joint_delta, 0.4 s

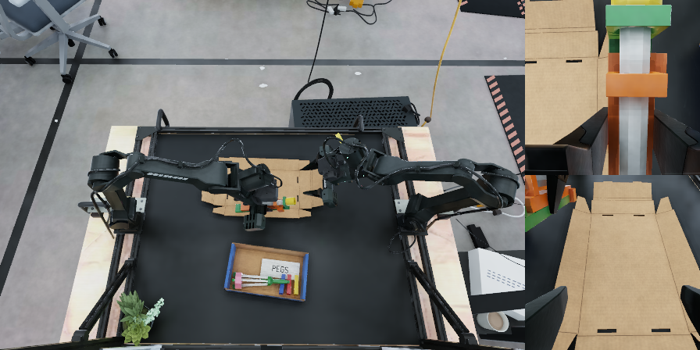R joints -27 74 31 7 -22 -14, 105 -116 125, 2 84 -54, 100 -2 -1, 78. L joints 5 103 75 -27 4 7, 23 1 124, -2 -57 -82, -100 6 -1, 26. Camera -294 19 1025, 42 0 -91, 1 -100 0

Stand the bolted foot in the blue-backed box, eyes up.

R470503465514483476502 L475534567418488490474
